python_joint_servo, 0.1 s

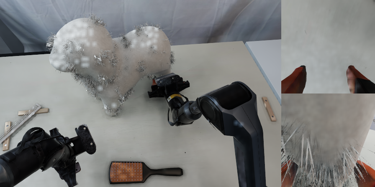R joints 19 131 -52 17 -56 -13, 501 -190 40, 96 6 -29, 11 -98 16, 69. L joints -31 83 -39 8 43 26, 207 165 77, 21 1 -98, -92 -33 -20, 51. Camera 1 0 701, 55 -11 -83, -14 -99 3
right.servo_j([0.327, 2.283, -0.902, 0.290, -0.985, -0.222])
right.gripper.move(0.069)
left.servo_j([-0.543, 1.456, -0.682, 0.145, 0.754, 0.457])
left.gripper.move(0.051)

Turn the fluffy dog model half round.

right.servo_j([0.222, 2.316, -1.006, -0.092, -0.933, -0.114])
right.gripper.move(0.029)
left.gripper.move(0.052)
